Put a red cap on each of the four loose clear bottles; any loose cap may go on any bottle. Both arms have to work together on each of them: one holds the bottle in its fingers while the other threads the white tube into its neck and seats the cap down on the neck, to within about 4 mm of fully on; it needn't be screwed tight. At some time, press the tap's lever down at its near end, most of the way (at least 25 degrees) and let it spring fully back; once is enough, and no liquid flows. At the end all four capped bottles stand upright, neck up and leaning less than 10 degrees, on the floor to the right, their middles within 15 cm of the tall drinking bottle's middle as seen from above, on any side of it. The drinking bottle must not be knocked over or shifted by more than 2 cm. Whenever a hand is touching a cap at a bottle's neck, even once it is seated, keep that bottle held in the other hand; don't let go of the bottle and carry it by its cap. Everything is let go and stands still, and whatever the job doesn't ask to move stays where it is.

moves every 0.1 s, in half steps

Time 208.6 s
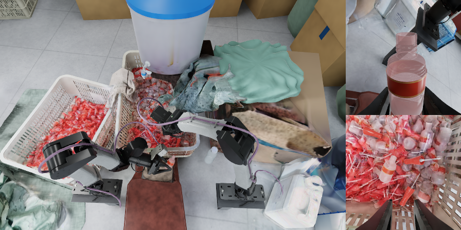C559 R502725364504591542599490512021 L502724312590541485514440422029

R433528493477532492500
R466562477471540482500
R508586469466546475500
R529592466468550472500
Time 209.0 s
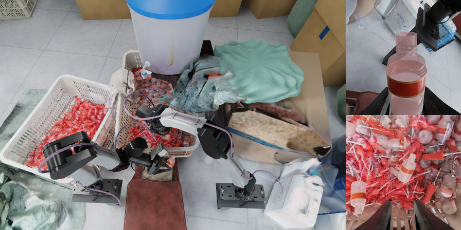C559 R492732364514594530599487497022 L502724312590541485514440422029

R526574468471552482500
R518558475475554492500
R530546476479552494500
R546542476481546491500
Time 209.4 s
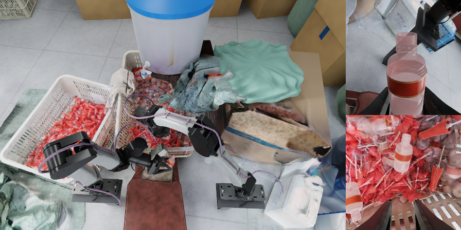C559 R493739361521596516596483477022 L502724312590541485514440422029

R560544475483540485500
R551540480485528485500
R548540478487520483500
R544538479489514483500
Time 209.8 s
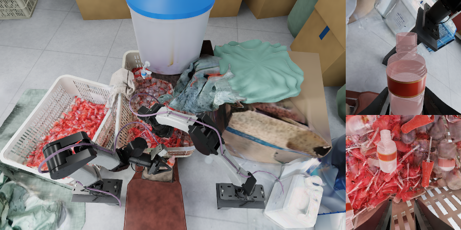C559 R498742360525596509592480465022 L502724312590541485514440422029

R546536478488510481500
R545534481491508483500
R543530483491508483500
R541530485491508483500
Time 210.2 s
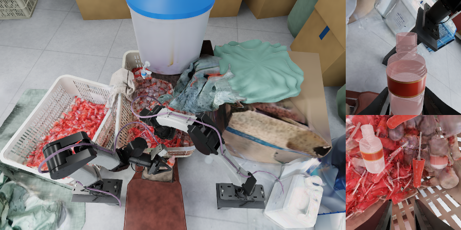C559 R501745358529596506590475463022 L502724312590541485514440422029

R537526489493506485500
R539526487493506485500
R537526487493506485500
R531522490493504487500
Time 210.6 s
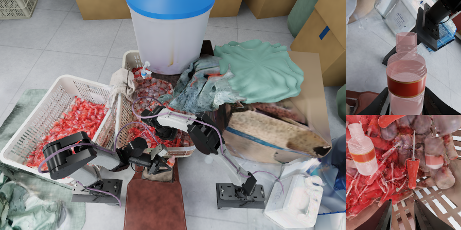C559 R503746357531595504589473463022 L502724312590541485514440422029

R526518494495504488500
R523518492495504488500
R523518492495504488500
R523518492495504488500
R521516492495502490500
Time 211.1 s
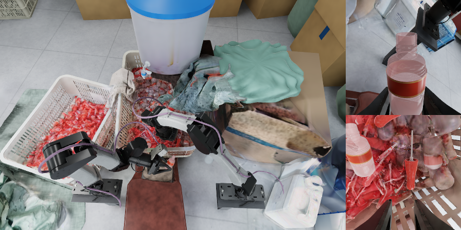C559 R504747357533594503588471462022 L502724312590541485514440422029

R518510495497502492500
R512504497
R506500500
hold
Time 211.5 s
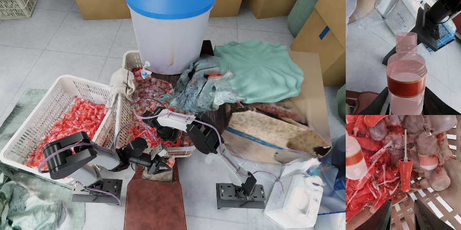C559 R506748356535594502587468461022 L502724312590541485514440422029

hold
hold
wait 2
R500504502498500498500
R502510502
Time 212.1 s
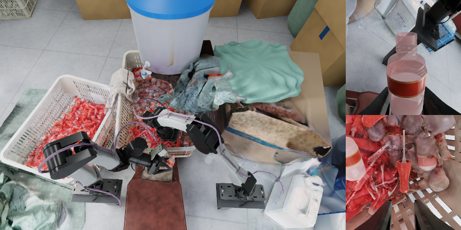C559 R507749356536593501586467462022 L502724312590541485514440422029

R502512502498500496500
R500512506498500498500
R500510506498500498500
R499508508
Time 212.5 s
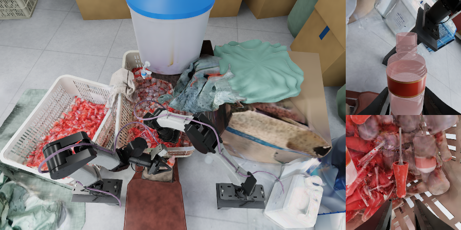C559 R508752355539592499585463462022 L502724312590541485514440422029

R497506508498500498500
R497508508
R494508506498498498500
R498508504498498496500
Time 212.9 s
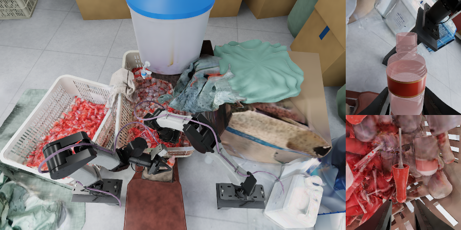C559 R509754356541591498584461462022 L502724312590541485514440422029

R498508506
R498506506498498498500
R500506506498498498500
R500508506498498496500
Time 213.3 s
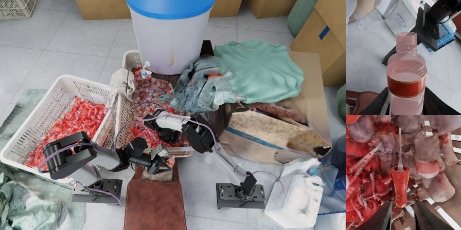C559 R510756356543590497583459462022 L502724312590541485514440422029

R498508506
R498508504498498498500
R500508504
R500506506498498500500
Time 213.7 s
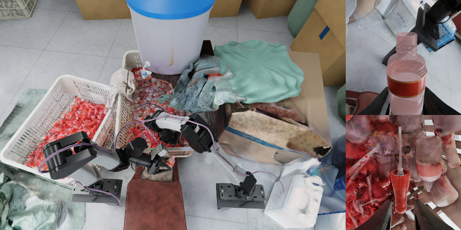C559 R511758355545589496582457463022 L502724312590541485514440422029

R500508506
R502514506
R500514504
R500516504
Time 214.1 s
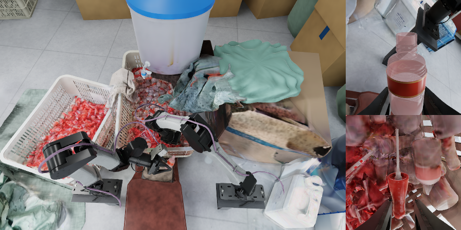C559 R512759355546589495581455463022 L502724312590541485514440422029

R500520504
R500520504
R500520504
R500520506
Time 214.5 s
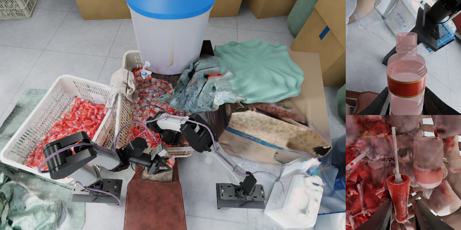C559 R513762355547588494581455463022 L502724312590541485514440422029

R498518506
R494514506
R493510509
R490508507
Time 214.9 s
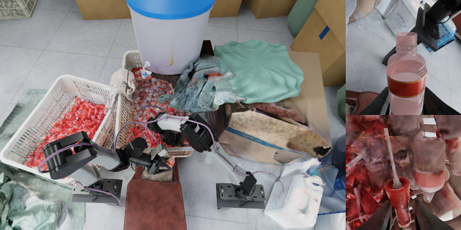C559 R514763355547588495581455463022 L502724312590541485514440422029

R490506507
R490506507
R490506507
R492506507
R492506505
R492506503
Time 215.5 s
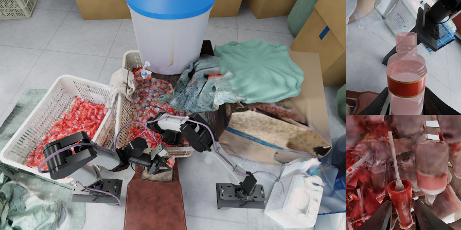C559 R514763356546589495582456464022 L502724312590541485514440422029

R494504500
R496504500
R498504500
R498502498
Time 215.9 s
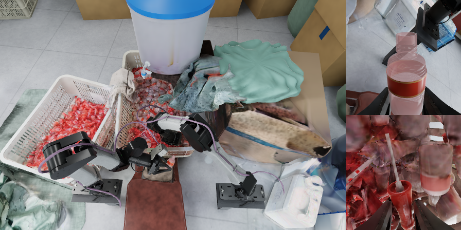C559 R513763356545589496583457464022 L502724312590541485514440422029

hold
R502500496
R502500496
R502500496
R502500496
R502500496
R502500496
R502500496
R502500496
R502500496
R502500496
hold
R504504500
R506508502
R506508502498500498478
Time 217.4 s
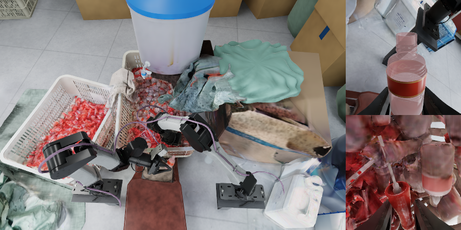C559 R513764356545589496583457464019 L502724312590541485514440422029

R506508500498500498478
R504508502498500498484
R504508502500500498484
R504508502500500498484
R504506502
R504506502
R504506502
R504506502
R504506502
R504506502
R504506502
R502506502
R502506502
R500502502
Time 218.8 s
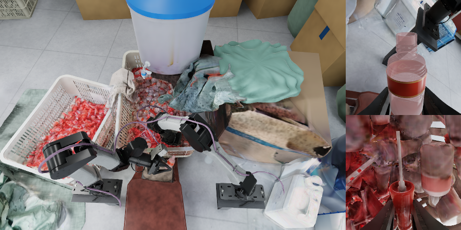C559 R513764356545589496583457464017 L502724312590541485514440422029

R498498502
R492484503
R484472503
R470444506500492500490
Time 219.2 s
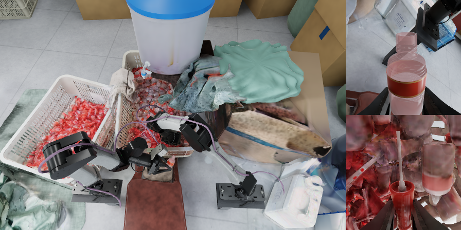C559 R512763356545589494582456464017 L502724312590541485514440422029

R463416511500486500490
R463400515502470500490
R469400512500456498490
R485412509500446494490
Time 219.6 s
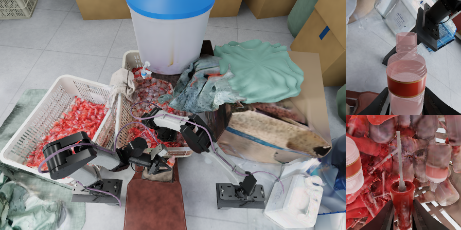C559 R507756357544590497587456475017 L502724312590541485514440422029

R485408519504440496490
R484402529508438497490
R483394535510436499490
R485396533510436497490
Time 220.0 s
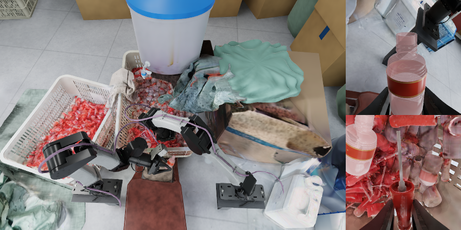C559 R506749359545589506589455501016 L502724312590541485514440422029

R487402533510436495490
R488406533510436495490
R488406533512436495490
R489404535512436495490
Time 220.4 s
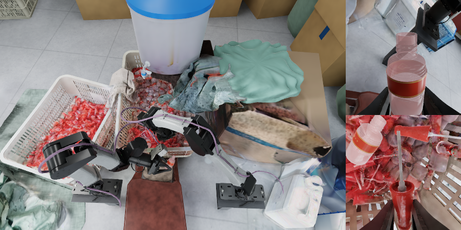C559 R506743360546587516583451527016 L502724312590541485514440422029

R487402537514436495490
R491400539514436495490
R495400539513438493490
R503398538513438491490
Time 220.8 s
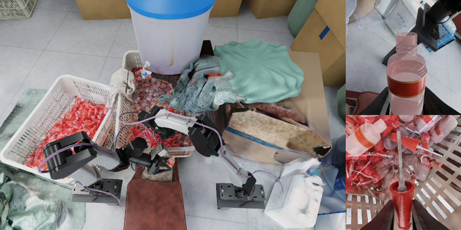C559 R508735362545585527569448550016 L502724312590541485514440422029

R509396539515438489490
R523394536513440487490
R533392538513440485490
R543390535513442487490
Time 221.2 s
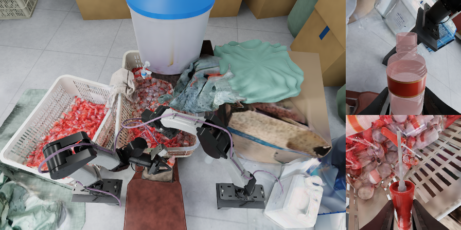C559 R514727363543582537547445569016 L502724312590541485514440422029

R553390534513442487490
R552388528513442489490
R546388523515442491490
R531390514518440495490
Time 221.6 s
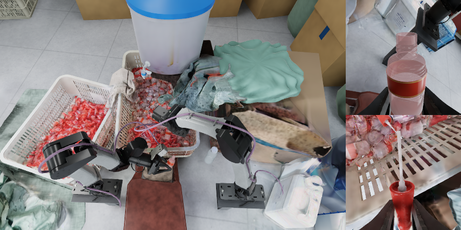C559 R524717363538580545522444580016 L502724312590541485514440422029

R521394506520438496490
R510402501522440498490
R502408500524440498490
R492414497526442498490
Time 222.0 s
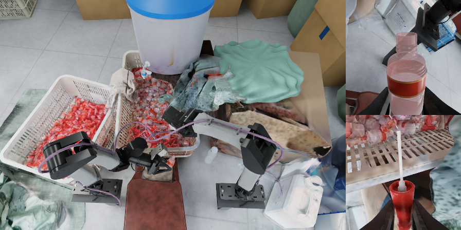C559 R529708361527579556497443582016 L502724312590541485514440422029

R485418493526442498490
R477424490528442498490
R475426488530442498490
R473432488532444498490
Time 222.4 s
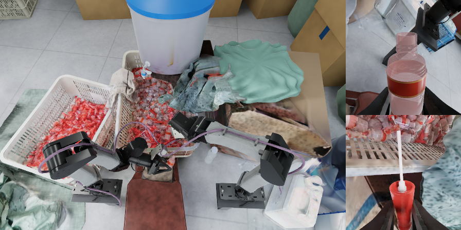C559 R529704356513575565470441575016 L502724312590541485514440422029

R471432488532444498490
R469436488534446495490
R467436487534448495490
R465440485534450495490
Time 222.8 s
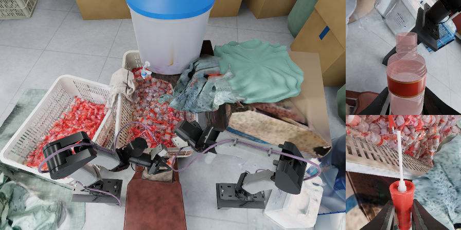C559 R526702351499570571446440559016 L502724312590541485514440422029

R465440483536450495490
R467442483538452495490
R466442481538452495490
R466442479538454497490
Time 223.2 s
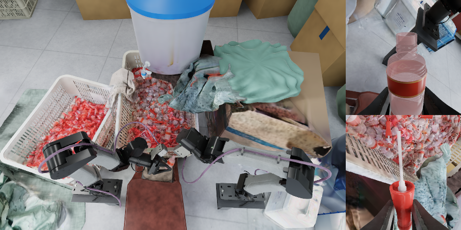C559 R523701346485565575427442536016 L502724312590541485514440422029

R466442479540456497490
R466446473540456497490
R466448475540460499490
R473448484534472503490
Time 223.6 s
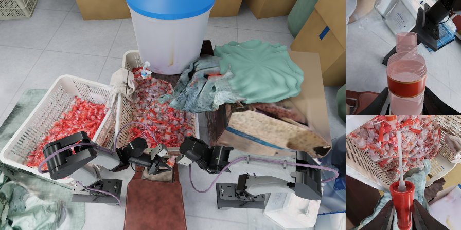C559 R520702340472559576416447511016 L502724312590541485514440422029

R475450490529484510490
R478452496523492514490
R479456494519496517490
R484460495517498517490
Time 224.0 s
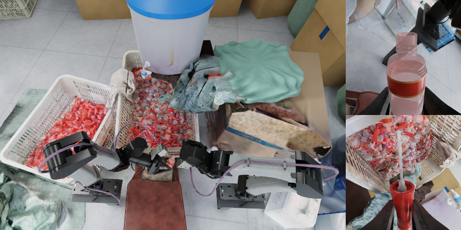C559 R517702337468556577414449501016 L502724312590541485514440422029

R484462497515500517490
R486464497515500517490
R484466497515500517490
R486466499513502517490
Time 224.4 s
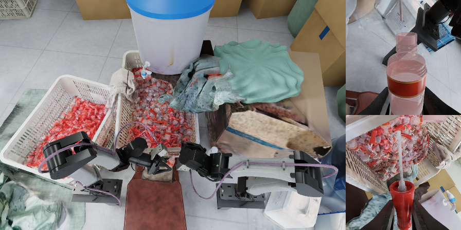C559 R516703335466554577414449498016 L502724312590541485514440422029

R488464503513502517490
R490458507511504517490
R490458507511504517490
R490458507511504517490
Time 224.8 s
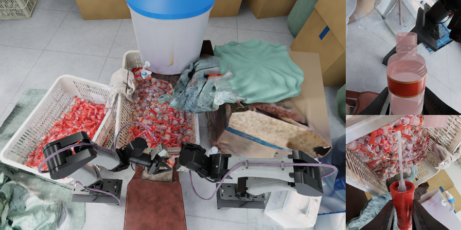C559 R516703335466553577414449497016 L502724312590541485514440422029

R490458507511504517490
R492462507509504515490
R494468504507502513490
R496478502505502510490
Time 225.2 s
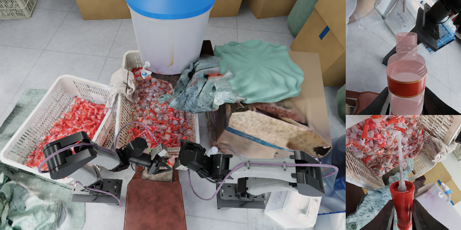C559 R515699336464548580417444496016 L502724312590541485514440422029

R496488500
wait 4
R496504498
R494508498
R492512497
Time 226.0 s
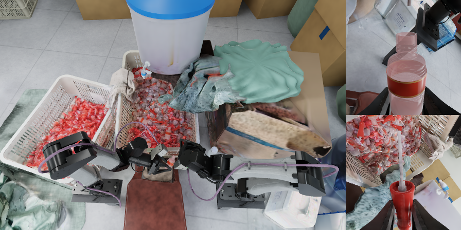C559 R515698336463546581418443496016 L502724312590541485514440422029

R490514497502500498490
R490516495
R491518493
R498516496
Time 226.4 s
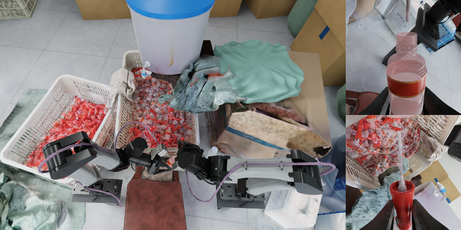C559 R513699334463546581418444494016 L502724312590541485514440422029

R500512498
R504512502
R504514502
R504514500
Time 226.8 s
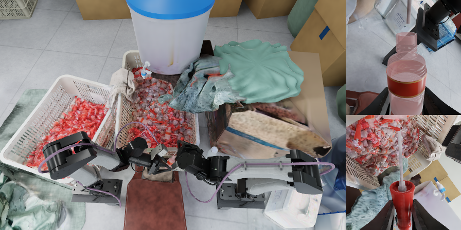C559 R512699334463545581418443494016 L502724312590541485514440422029

R504514500
R504512500
R504510500
R502504500
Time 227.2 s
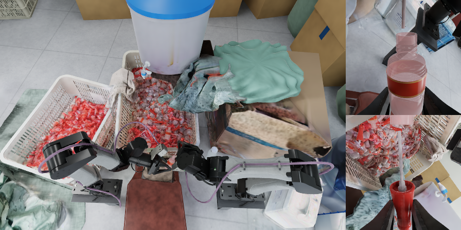C559 R513701334464546581418444495016 L502724312590541485514440422029

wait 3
R500496502
R502492504
R500492502498498500490
R498492500
R498492498
R496492498
R498492500
R498492500
R498492500
R496492498
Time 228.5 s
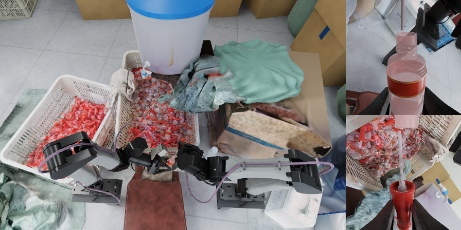C559 R513701334464547581417444495016 L502724312590541485514440422029

R496490498
R496490500
R496492500
R498496500
